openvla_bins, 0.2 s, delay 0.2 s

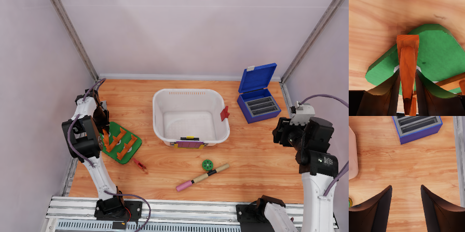R 413 63 781, 6 -41 91, 100 5 -4, 44. L -359 82 1053, 1 49 87, 98 -19 10, 22. Camera 970, -1 -51 -86

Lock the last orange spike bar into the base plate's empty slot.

128 128 128 128 128 128 131 128 131 129 129 133 138 0
